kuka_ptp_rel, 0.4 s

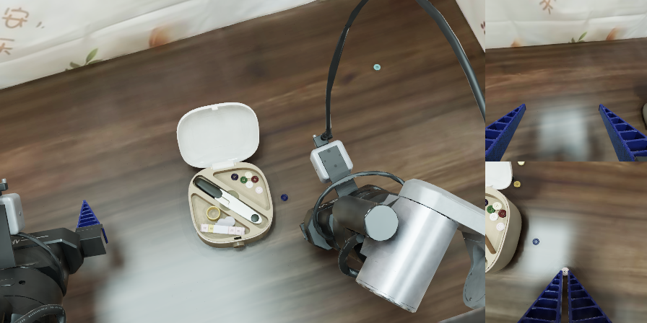R joints -14 -31 35 -117 -10 80 -50, 348 -159 29, 47 5 -88, 11 -99 0, 10. L joints 4 8 0 -120 14 53 95, 439 218 115, 81 -13 -57, -14 -99 2, 103. Camera 153 38 881, 34 -11 -94, -31 -95 0

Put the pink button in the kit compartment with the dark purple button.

R: PTP_REL {A1 -9.11, A2 4.16, A3 0.59, A4 3.24, A5 -3.68, A6 5.01, A7 -2.97}
R: GRIP(3.0)
